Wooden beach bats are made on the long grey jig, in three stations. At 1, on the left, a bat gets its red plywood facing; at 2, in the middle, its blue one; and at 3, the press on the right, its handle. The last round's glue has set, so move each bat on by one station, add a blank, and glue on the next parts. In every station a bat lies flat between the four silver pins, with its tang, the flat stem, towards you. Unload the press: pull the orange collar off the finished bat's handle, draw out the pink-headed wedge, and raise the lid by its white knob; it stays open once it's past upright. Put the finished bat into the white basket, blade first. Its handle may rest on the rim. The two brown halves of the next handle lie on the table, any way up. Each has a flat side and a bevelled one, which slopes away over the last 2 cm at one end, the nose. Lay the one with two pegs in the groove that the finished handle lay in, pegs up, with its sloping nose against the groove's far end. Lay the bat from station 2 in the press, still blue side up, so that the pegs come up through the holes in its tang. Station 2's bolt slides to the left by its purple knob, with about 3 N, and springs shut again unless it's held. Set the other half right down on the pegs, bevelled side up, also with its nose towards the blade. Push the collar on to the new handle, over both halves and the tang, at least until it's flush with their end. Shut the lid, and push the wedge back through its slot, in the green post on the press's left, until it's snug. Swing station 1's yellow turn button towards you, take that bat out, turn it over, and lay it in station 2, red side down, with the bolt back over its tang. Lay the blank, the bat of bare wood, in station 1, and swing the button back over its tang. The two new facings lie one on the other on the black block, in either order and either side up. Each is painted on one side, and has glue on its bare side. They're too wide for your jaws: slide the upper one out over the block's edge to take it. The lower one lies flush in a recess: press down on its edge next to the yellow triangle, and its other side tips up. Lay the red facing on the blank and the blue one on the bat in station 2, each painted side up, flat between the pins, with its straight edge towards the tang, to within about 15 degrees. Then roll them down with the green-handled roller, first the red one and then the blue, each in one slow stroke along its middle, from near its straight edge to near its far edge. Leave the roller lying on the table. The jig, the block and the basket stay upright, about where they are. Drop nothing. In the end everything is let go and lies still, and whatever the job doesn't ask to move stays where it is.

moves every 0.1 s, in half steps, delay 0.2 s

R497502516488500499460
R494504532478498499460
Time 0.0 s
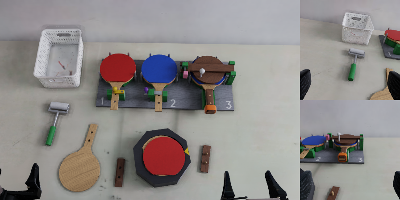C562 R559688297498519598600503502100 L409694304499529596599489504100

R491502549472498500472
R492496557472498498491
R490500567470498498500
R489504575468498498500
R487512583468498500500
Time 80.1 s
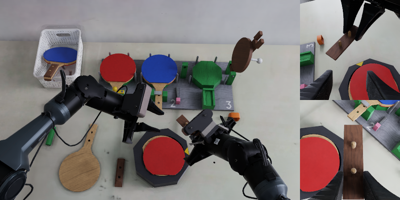C562 R530693326471581550577489563023 L505684332580559491478515404044

R530524560498532504490 L478550584492476503500
R530524560498532504490 L476550584490476503500
R530524560500530504490 L476550584492478503500
R532524560500530504490 L474550584492478503500
R532526562500532504490 L474552584492476503500
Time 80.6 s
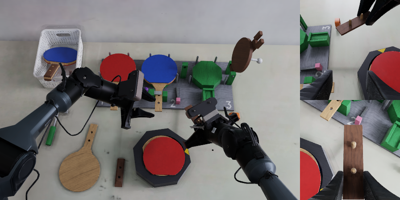C562 R534700335479583551588493547023 L501693346579561498490510401044

R532526560500532504490 L473552582492476501500
R534528560500532504490 L471554580492476501500
R536530562500532506490 L471554580492476501500
R534528558500530506490 L473550576494478500500
R532528556500528506490 L484546563496480500500
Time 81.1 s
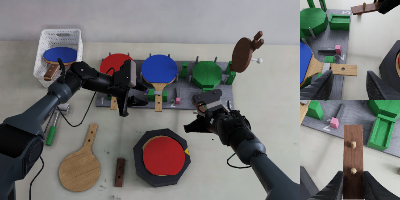C562 R539708345488585552596497528023 L495702361579562505503504400044

R532526552502526504490 L493540551498484498500
R529524548502524504490 L501534542498486498500
R525516540504518502490 L502528534498490498500
R518512531504514502490 L506522526500492498500
R516510525504510500490 L511518519500494496500
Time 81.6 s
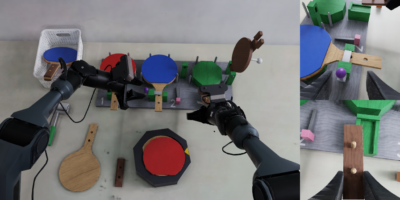C562 R545718355496586551600501507023 L493711372578562511514501401044

R513508521504508500490 L513518515502494496500
R511506519504506498490 L515516511
R511504517504506498490 L513516511
R511502517504506500490 L515516507
R509504517504504500490 L516518505502498500500
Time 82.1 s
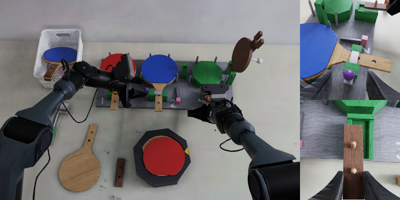C562 R547722358499586551600501500023 L494714374579560514518499402044

R507500516506504500490 L514514505
R507494514 L510510505
R507492512 L506510506
R505492508 L504508506
R505492508 L504508506
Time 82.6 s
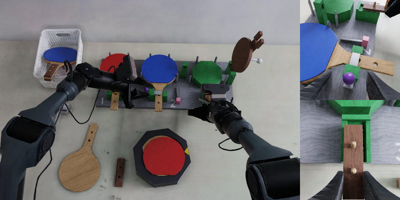C562 R548724359500586552600502497023 L495715375579559515519499402044

R505492508 L504506504
R504492506 L504504502
R504492506
R502494504
R502494504
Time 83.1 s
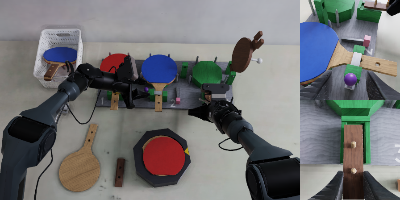C562 R548724360500585552600501497023 L496716375579560515519500402044

R500496502
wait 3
R500504502
R502508502504500500490
R502514502
R502520500
R502524498
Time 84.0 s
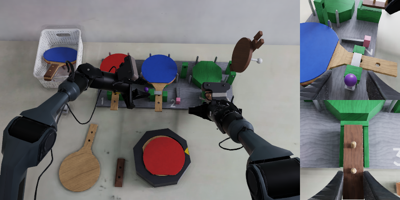C562 R548723361500584555600501497023 L496716375579560515519500402044

R502522498
R502518496
R502512496
R502510496
R502510496
